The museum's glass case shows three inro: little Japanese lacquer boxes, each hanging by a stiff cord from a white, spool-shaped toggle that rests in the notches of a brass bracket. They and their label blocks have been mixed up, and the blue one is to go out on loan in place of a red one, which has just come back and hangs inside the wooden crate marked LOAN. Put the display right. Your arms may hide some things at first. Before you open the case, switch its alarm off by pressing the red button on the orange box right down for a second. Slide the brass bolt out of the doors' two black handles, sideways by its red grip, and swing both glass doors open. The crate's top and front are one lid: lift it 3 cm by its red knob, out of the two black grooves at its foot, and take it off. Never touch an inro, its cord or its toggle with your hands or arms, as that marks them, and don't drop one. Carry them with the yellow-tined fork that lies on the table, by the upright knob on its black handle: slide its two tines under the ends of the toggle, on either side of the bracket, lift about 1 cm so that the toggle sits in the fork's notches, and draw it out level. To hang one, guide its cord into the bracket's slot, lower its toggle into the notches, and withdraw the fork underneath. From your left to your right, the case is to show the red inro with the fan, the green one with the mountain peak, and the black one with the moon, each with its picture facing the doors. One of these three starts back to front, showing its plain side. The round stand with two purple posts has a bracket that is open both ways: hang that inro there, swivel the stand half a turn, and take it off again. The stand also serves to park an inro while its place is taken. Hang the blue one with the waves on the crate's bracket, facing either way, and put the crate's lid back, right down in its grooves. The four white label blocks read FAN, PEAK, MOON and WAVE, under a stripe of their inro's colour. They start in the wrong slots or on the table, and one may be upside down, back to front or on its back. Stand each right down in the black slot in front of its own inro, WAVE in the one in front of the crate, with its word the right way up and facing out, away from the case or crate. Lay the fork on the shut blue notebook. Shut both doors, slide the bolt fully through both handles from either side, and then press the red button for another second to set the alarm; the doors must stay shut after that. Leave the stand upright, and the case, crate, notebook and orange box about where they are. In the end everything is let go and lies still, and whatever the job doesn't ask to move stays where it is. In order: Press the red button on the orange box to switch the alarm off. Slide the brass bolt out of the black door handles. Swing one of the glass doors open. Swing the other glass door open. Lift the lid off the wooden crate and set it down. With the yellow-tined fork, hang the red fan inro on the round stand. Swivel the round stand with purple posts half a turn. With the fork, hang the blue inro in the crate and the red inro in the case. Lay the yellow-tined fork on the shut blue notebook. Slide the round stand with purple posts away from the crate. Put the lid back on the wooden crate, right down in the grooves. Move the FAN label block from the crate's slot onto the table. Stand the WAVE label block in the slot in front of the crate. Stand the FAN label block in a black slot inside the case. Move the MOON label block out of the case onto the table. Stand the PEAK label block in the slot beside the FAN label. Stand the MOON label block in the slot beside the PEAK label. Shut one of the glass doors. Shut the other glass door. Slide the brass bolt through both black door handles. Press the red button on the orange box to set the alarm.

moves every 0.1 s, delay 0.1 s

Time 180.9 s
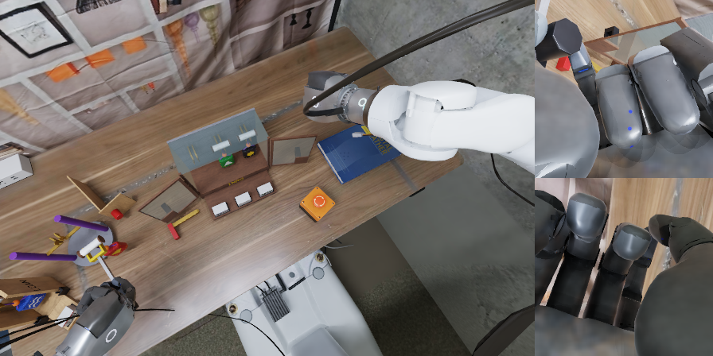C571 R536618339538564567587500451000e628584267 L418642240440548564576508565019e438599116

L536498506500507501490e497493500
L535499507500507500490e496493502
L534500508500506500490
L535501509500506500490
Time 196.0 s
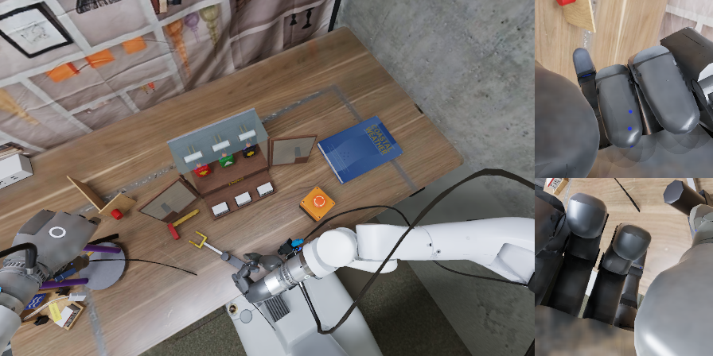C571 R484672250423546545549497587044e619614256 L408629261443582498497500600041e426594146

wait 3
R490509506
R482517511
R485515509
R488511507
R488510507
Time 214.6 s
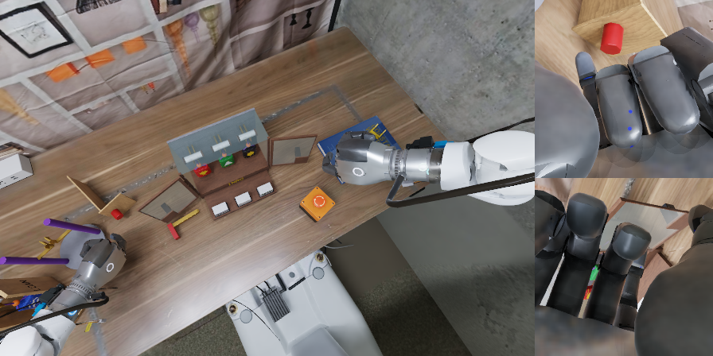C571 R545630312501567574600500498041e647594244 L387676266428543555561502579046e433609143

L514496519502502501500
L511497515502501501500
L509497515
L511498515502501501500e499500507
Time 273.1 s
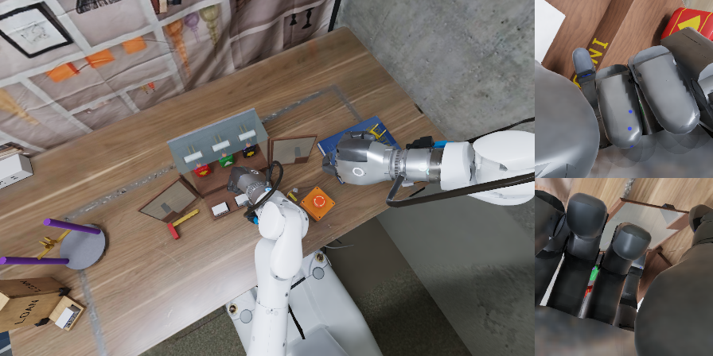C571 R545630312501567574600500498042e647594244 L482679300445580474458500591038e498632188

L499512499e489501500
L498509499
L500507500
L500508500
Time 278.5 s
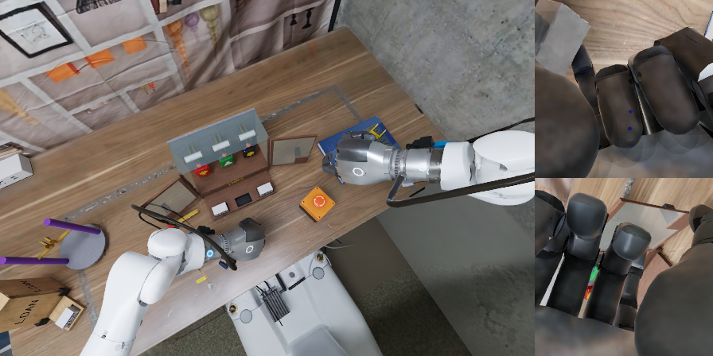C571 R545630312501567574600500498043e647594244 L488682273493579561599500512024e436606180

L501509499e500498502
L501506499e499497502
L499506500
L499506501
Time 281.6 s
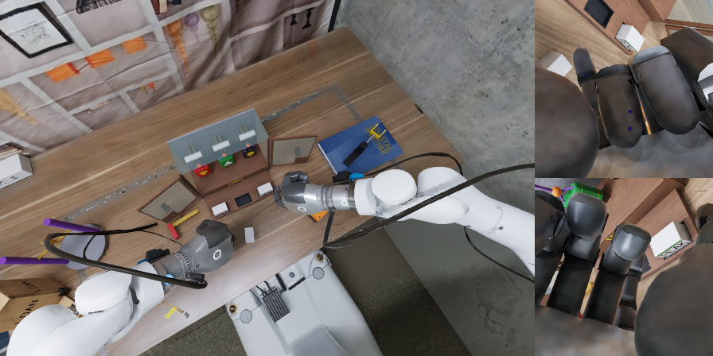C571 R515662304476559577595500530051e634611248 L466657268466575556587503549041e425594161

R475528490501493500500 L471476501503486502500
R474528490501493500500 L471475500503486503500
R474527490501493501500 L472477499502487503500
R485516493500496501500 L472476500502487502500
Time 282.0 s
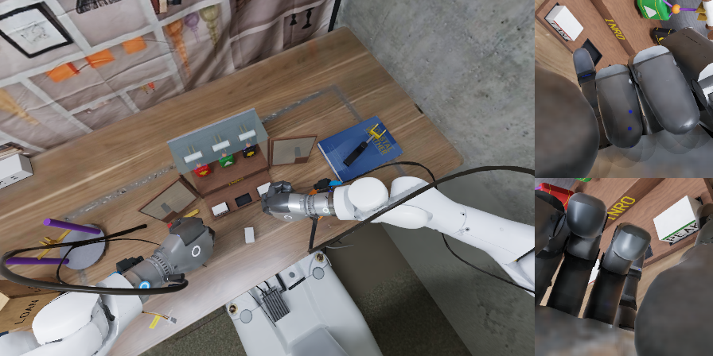C571 R506673301468557576592500539051e628615249 L455647268453573550576504565041e423590154

R495507496 L471476501502486502500
L471476500503487503500
L472476500503487503500
L472475500502486502500
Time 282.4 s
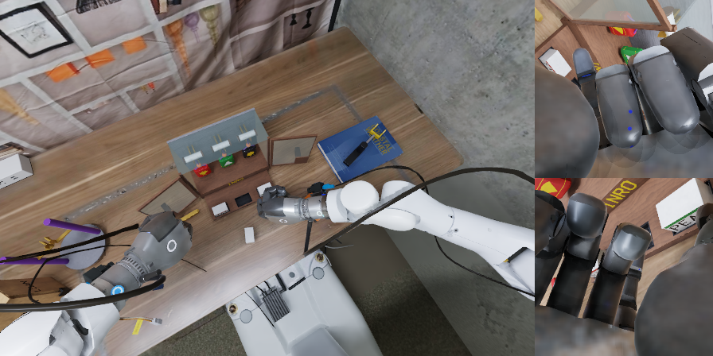C571 R503676299466557575591500541051e626617249 L443638268443570542562503578041e422585150

L473476500502487502500
L472475501503487502500e500498495
L472474500502487502500e501501497
L475477500502487502500
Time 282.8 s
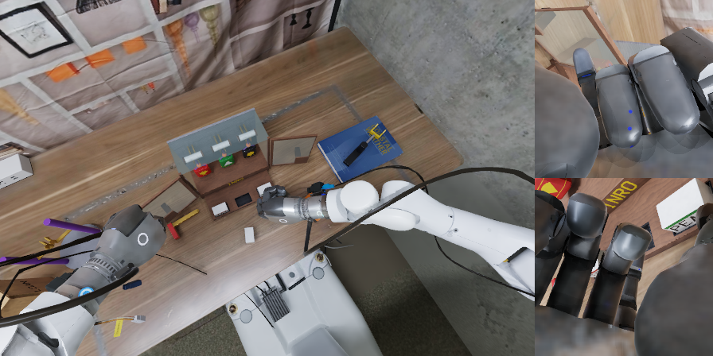C571 R503676300466557575591500541051e626617249 L432629268434568532546503589041e422582147

L483484501502492501500
L487488500502494501500
L487488500501494501500
L487488500501493501500e501506503
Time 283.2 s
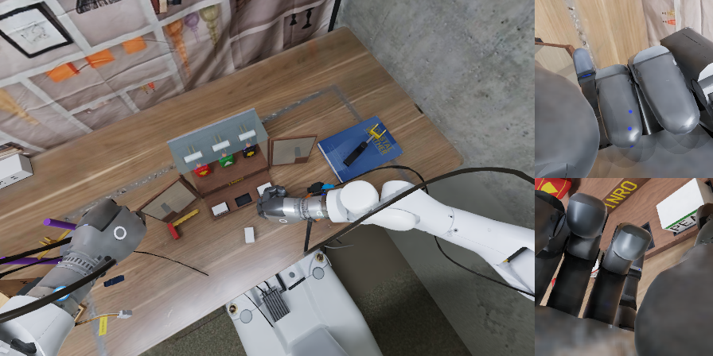C571 R503676300466557575591500541051e626617249 L425623268429566526535502594041e422582147

L490489500501495501500e501508504
L492492500501496500500
L493494500500497500500
L494495500500497500500
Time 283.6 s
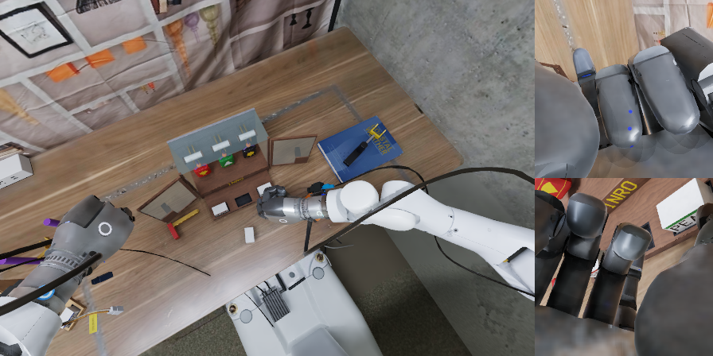C571 R503676300466557575591500541052e626617249 L421620268427565521529501596041e422583147

L494494500501497500500
L494495500501497500500
L494495500500497500500e501507504
L497497499e501508504
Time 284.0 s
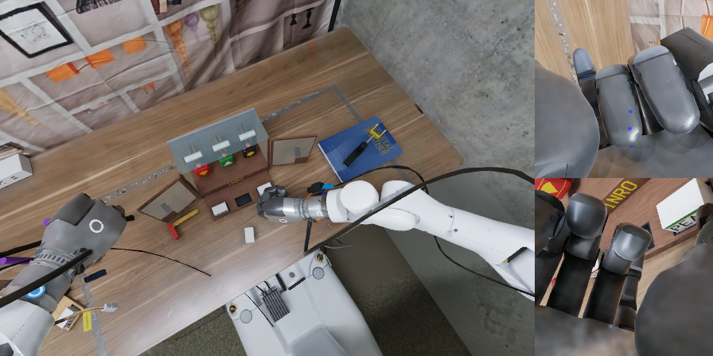C571 R503676300466557575591500541052e626617249 L419618268426565519525500597041e422583148

hold
hold
hold
hold
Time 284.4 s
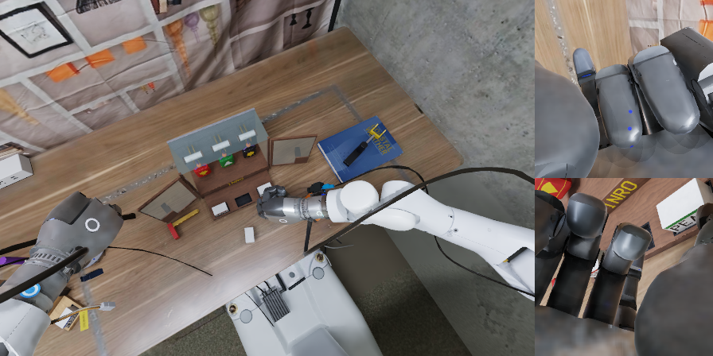C571 R503676300466557575591500541052e626617249 L419617268426565518524500597041e423585149

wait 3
R497509507
R495516512
R497516511
R496512509
R495509510
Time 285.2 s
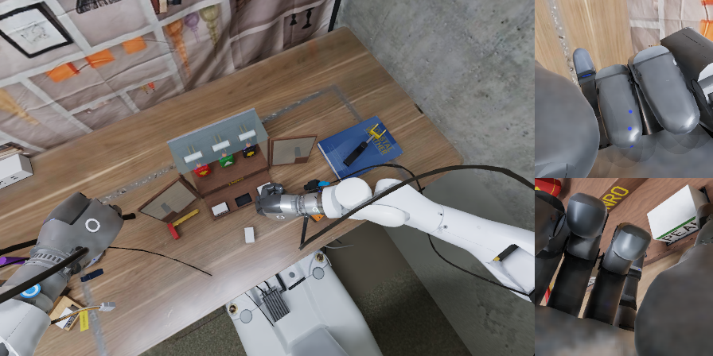C571 R502680303466557575591500541052e623618249 L419617268426565518524500597041e423585149

R496508510
R497506508
R498505506
R498505506
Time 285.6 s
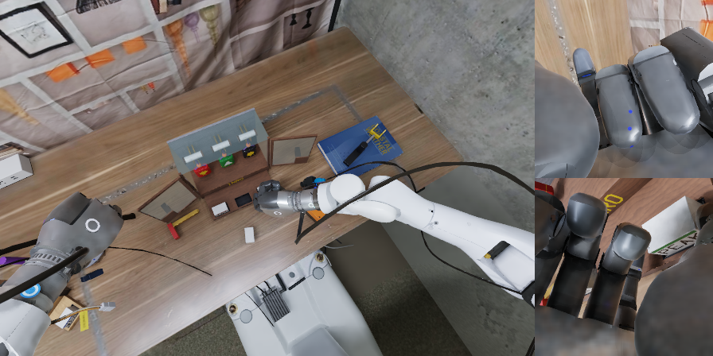C571 R500683306466557575591501541052e620619250 L419617268426565518524500597041e423585149

R498505507
R498503505
R500502503500499499496
R501501501
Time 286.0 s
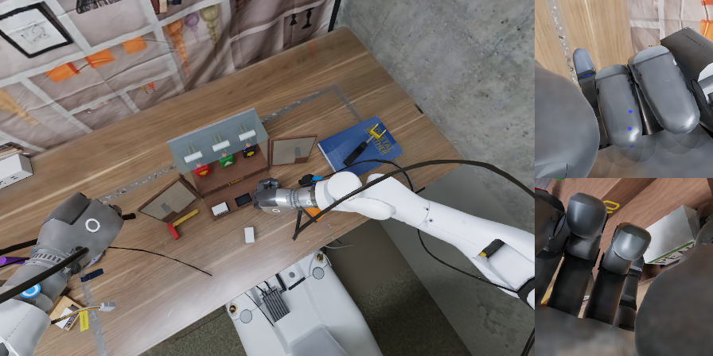C571 R499685308466557574591501542052e619619251 L419617268426565518524501597041e423585149

R503501501
R504502501
R503502501500500500460
R502502500500500500460
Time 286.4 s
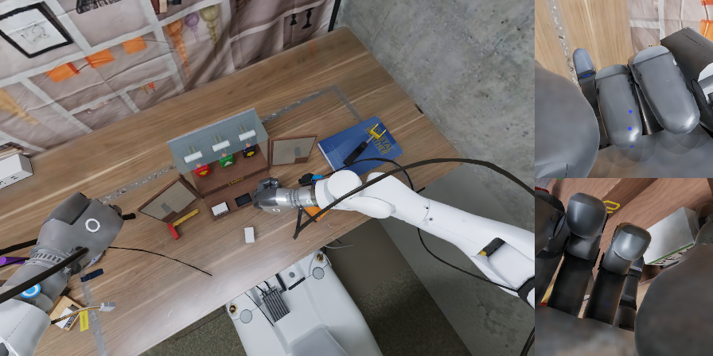C571 R499685308465557574591500542046e619619251 L419617268426565518524501597041e423585149

R502502500500501500462
R502502500500501499462
R502502500500500499462
R502501500
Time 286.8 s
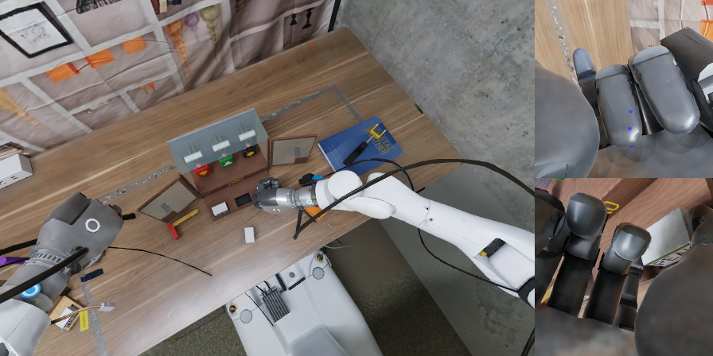C571 R499685308465557574591501542042e619619251 L419617268426565518524501597041e423585149

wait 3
R500499501
R499498502
R498495502
R498493502
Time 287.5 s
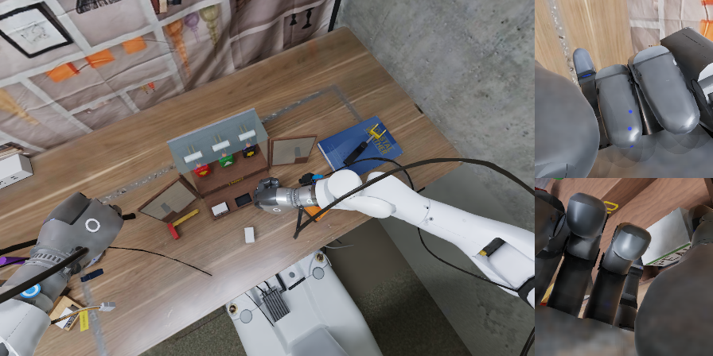C571 R500685308465558574591500542042e619619252 L419617268426565518524501597041e423585149

R499483501
R500474500
R486474495
R472480489
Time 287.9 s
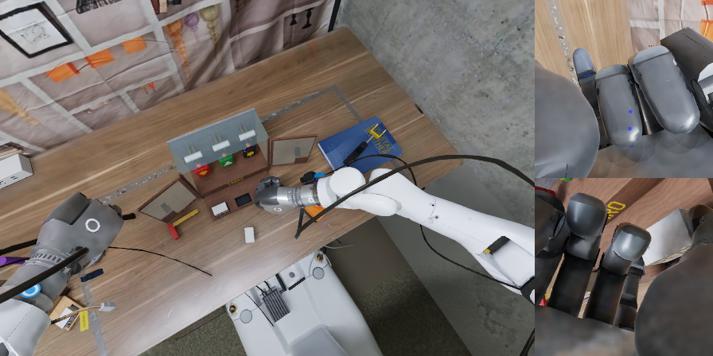C571 R500680308467559574591499542042e619618252 L419617268426565518524501597041e423585149

R471486486
R471490485
R473494488
R472494487
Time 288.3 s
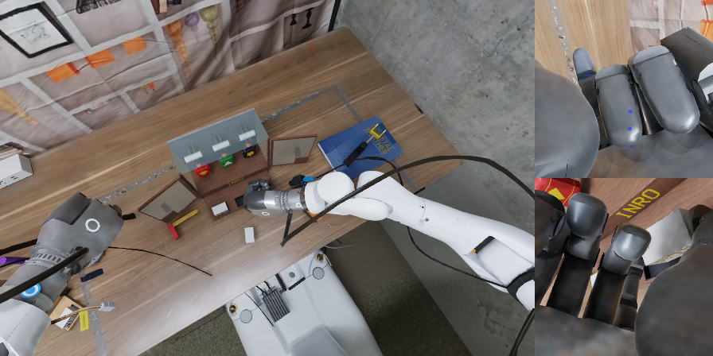C571 R491676303467558574591499542042e613620253 L419617268426565518524501597041e423585149

R478496490
R483496494
R490501497
R495505500
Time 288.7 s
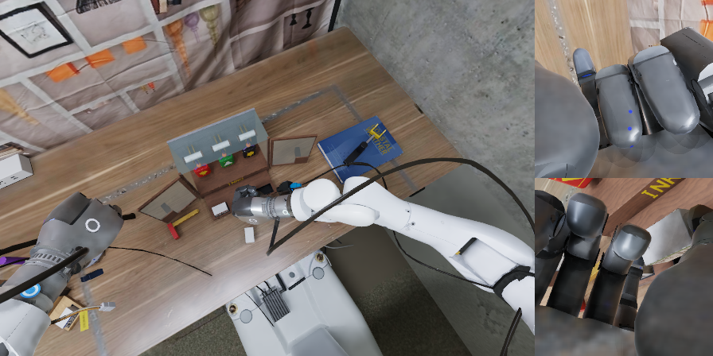C571 R484676299466558574591500542042e608622253 L419617268426565518524501597041e423585149

R497507500
R497506499
R497506498e501499501
R497506499
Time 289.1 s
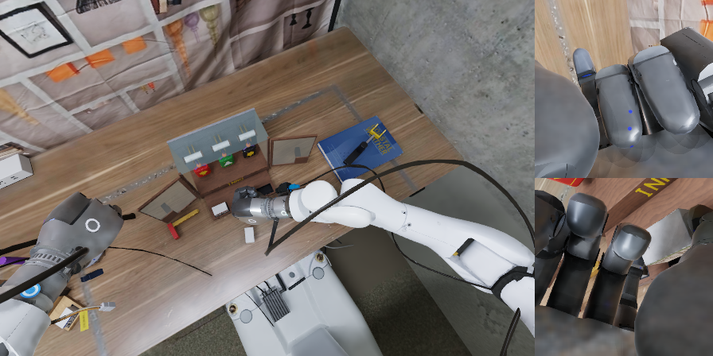C571 R484679300466558574591499542042e607622253 L419617268426565518524501597041e423585149

R498505500
R498501501
R497498501
R497497501
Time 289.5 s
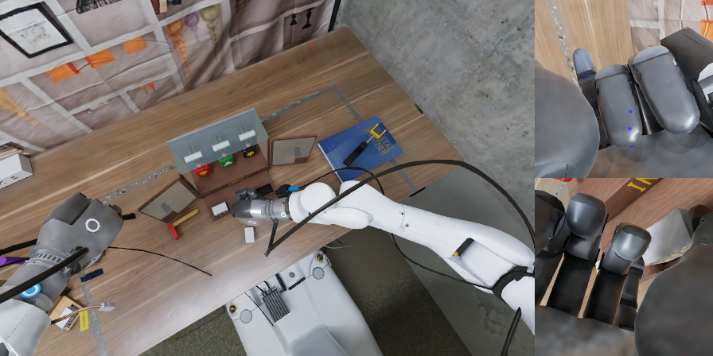C571 R484681299466558574591499542042e608622253 L419617268426565518524501597041e423585149

R497497501
R497497501
R497497501
R498498501
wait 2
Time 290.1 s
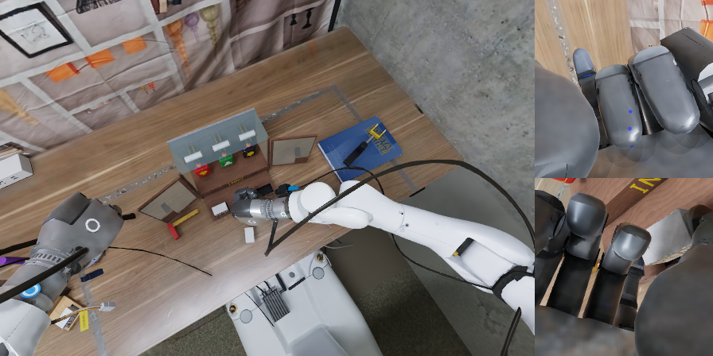C571 R484681300466558574591500542042e608622253 L419617268426565518524501597041e423585149

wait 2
R500502499
R500504499500500501490
R500506499
R501509499
R502509499
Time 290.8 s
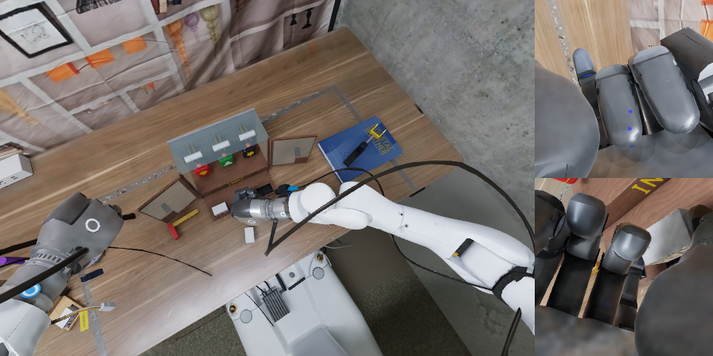C571 R483681300465557574591501542042e608623253 L419617268426565518524501597041e423585149

R501508499
R500508499
R500509499
R501507499
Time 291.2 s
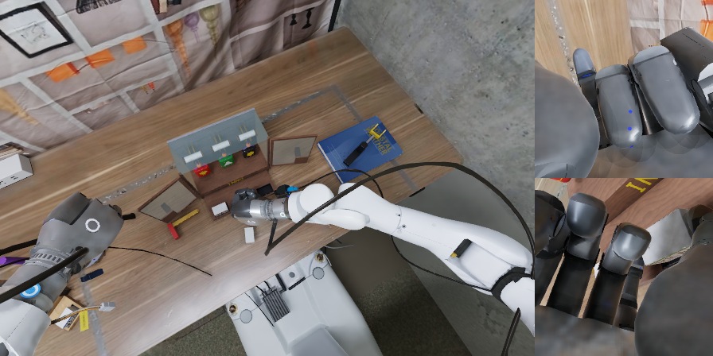C571 R482683300464556574591501542042e607623252 L419617268426565518524501597041e423585149

R502506499
R503506499
R503506499
R502506499
R503506499
R503506499
R503506499
R503503498
R503500498
R504498498
R504496498
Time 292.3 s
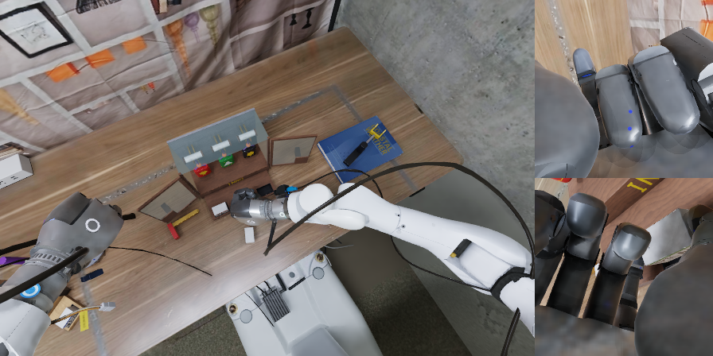C571 R482683300465557574591501542041e607623252 L419617268426565518524501597041e423585149

R503493499
R502492500
R501495500
R501498500
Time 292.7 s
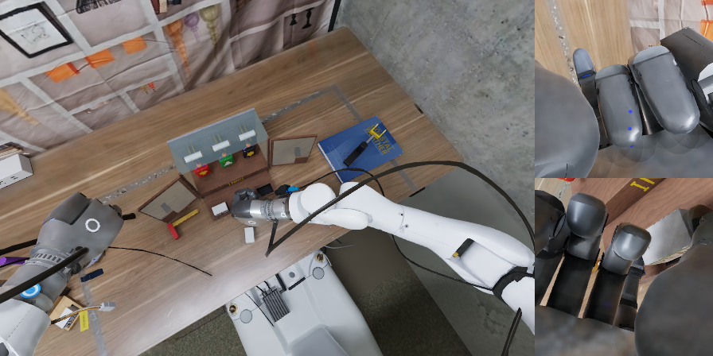C571 R483681299465557574591501542041e608622253 L419617268426565518524501597041e423585149

hold
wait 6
R501502500
R501504500499501500490
R501506500
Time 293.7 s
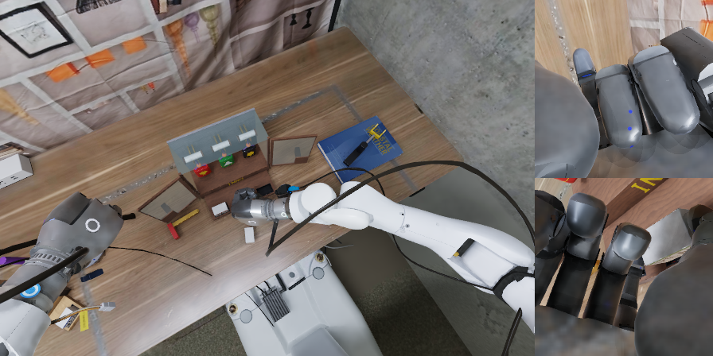C571 R483681299465557574591501542041e608622253 L419617268426565518524501597041e423585149

R501507500
R500507500
R499507500
R498508500
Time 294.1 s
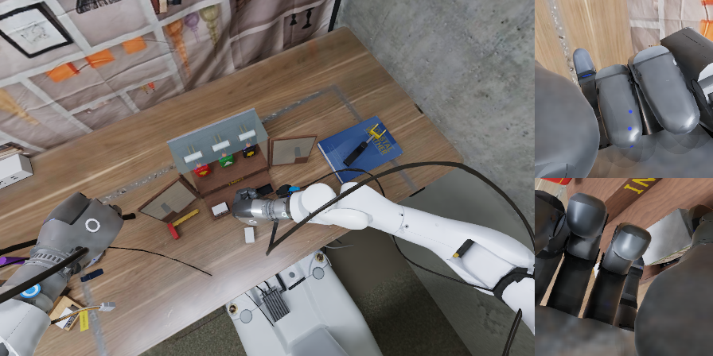C571 R484682300466557574591501541041e608623252 L419617268426565518524501597041e423585149

R499510500
R500509499
R501506499
R501503500
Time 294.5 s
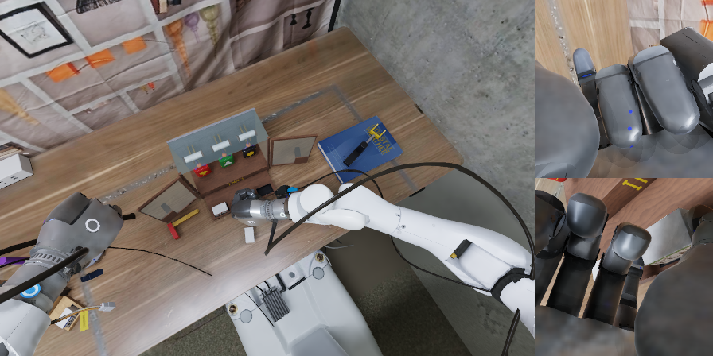C571 R483684300465558574591502541041e607623252 L419617268426565518524501597041e423585149

R501503500
R501503500
R501502501
R501502501
R501502500
hold
R499500500500500500515
R498499501500500500515
R499500501500500500515
R499499500500500500505
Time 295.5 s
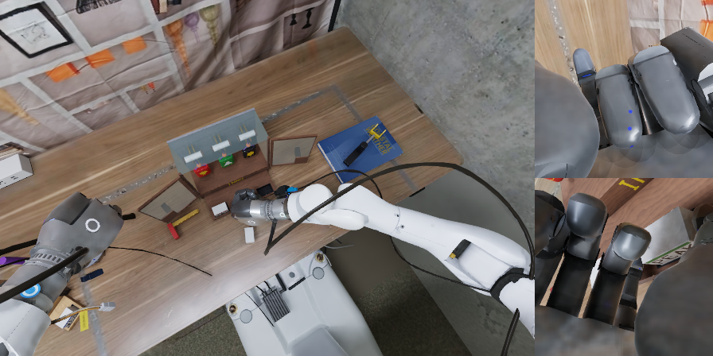C571 R483685300466558574591501541048e607623252 L419617268426565518524501597041e423585149

R498497499
R498497499
R497497499
R498497499
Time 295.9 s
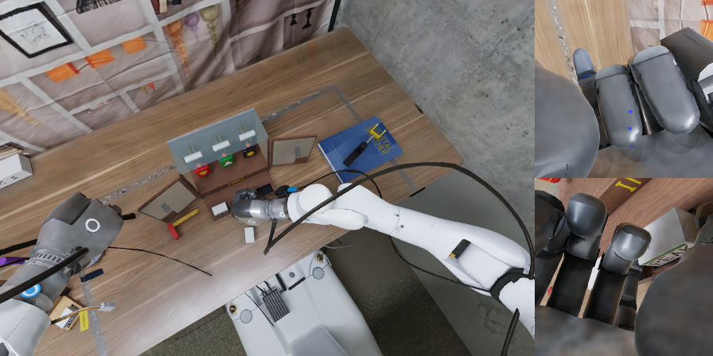C571 R483685300466558574591501541051e607623252 L419617268426565518524501597041e423585149

R498498499
hold
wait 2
R503493494 L512509501502500500500
R505486488 L524518501504501499500
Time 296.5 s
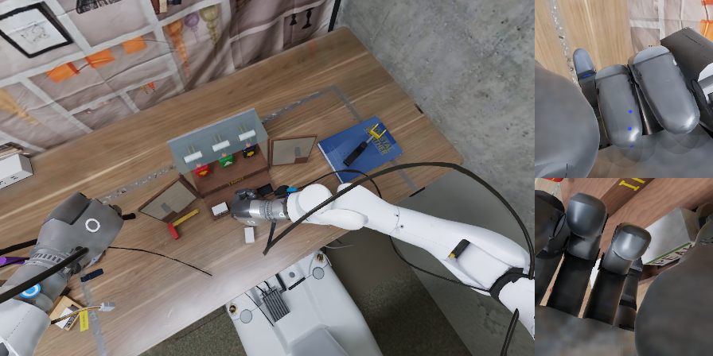C571 R483684300466558574591501541051e607623252 L419617268426565518523500597041e423586148

R507483486 L532524500504502498500
R510484489 L531524500504502498514
R512483491 L530524501504501498514
R513484493500501500500 L531524501503501497508e509525495
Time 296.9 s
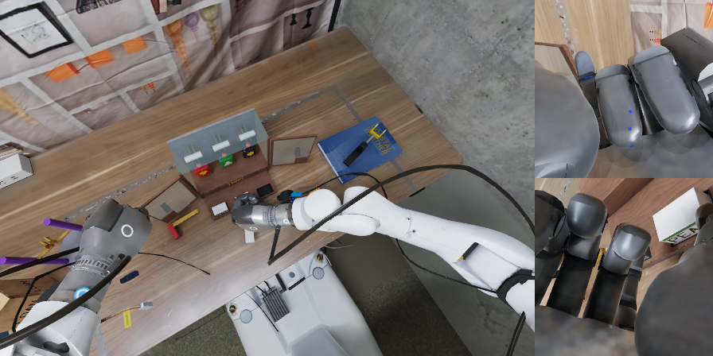C571 R485678294465558574591501542051e611623251 L429626268427565523524494597050e425591145

R520482500499504500500 L531526502503501497507e510527498
R528480506499506499500 L529526503503500497506
R531479512500506499500 L528526502503500497500
R530478512500506499500 L530528503502499497500
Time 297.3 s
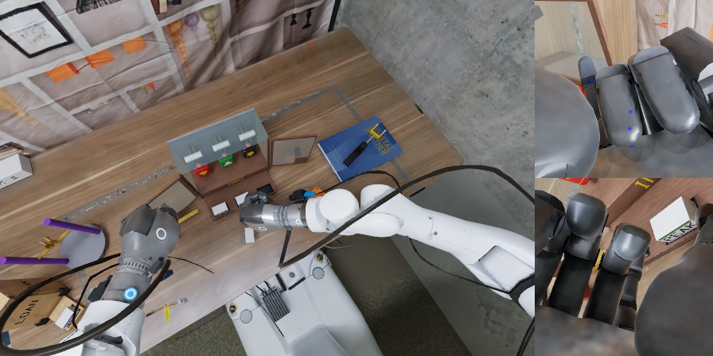C571 R493670294469559574593502537051e617621250 L439635270429565526524488596059e429600144

R531479512499507499500 L530529503501498497500
R530479511499506499500 L530529504500498497500
R530479512499506499500e522484500 L530529503500497497500
R531478513499507499500e522483500 L530528503499496497500
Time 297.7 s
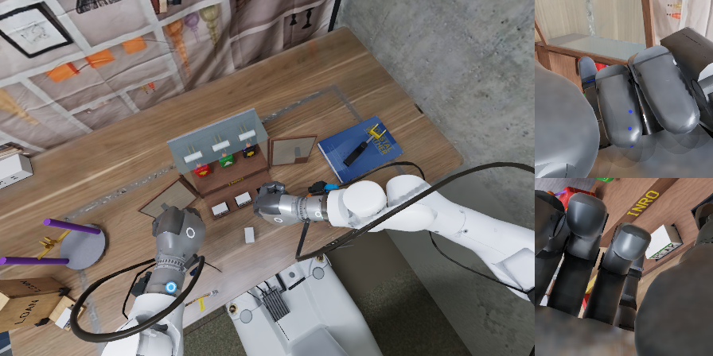C571 R504662298476561575596502529051e624617249 L449645272430567524520486597059e434610146

R531478514500507499500 L531528502498496497500
R530478513500506500500 L531526503498495498500
R531479511500506499500 L532527502497494498500
R531480512500506499500 L533526501497495497500
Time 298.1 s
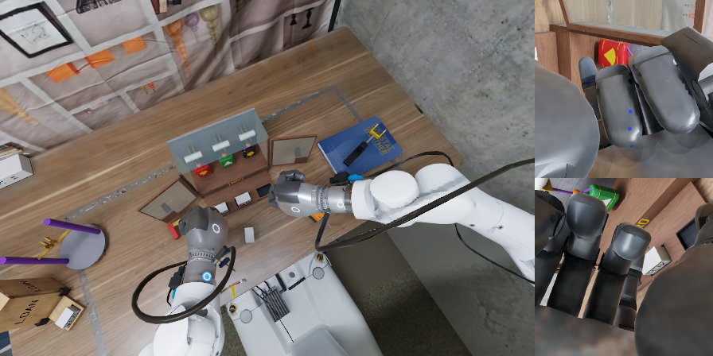C571 R515653302482563576598502521051e632611249 L459655273429568518512487598060e442621151

R531479512500506499500 L534524500497495498500
R532479512499507499500 L533523499496494499500
R531479512499507499500 L535523499496495498500
R531478513500506499500 L535521498496495499500
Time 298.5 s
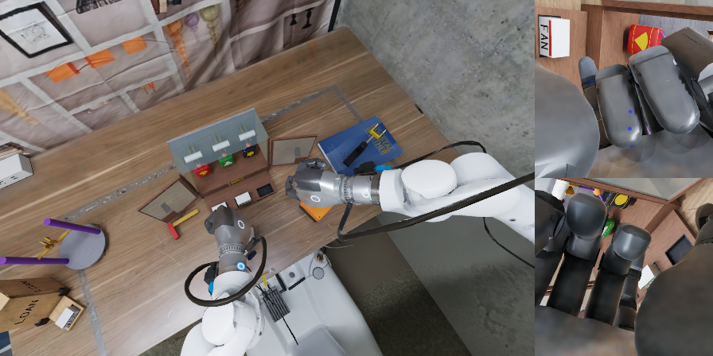C571 R526645305489565576599502513051e638606247 L472664274429570509504491600060e452630157

R531478512500506499500 L535520497496494499500
R529480511500506499500 L535519497496495499500
R519488508500504499500 L523513498497497499500
R516491507500504499500 L517510498497497500500
